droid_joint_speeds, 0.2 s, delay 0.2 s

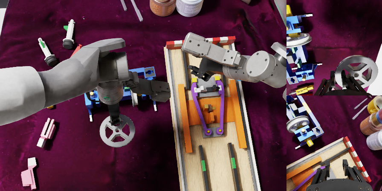R joints 91 49 -108 -90 55 25 25, 535 -102 191, 39 51 -77, 92 -30 26, 28. L joints -118 18 133 -93 -80 53 -40, 378 97 170, -13 -1 -99, -97 -19 13, 14. Camera 126 13 1113, 32 2 -95, 6 -100 0

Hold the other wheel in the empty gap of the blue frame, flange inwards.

[-0.40, 0.24, 0.02, -0.42, -0.44, -0.37, -0.63, 0.62, 0.04, 0.04, -0.07, -0.01, 0.10, 0.06, -0.04, 1.00]
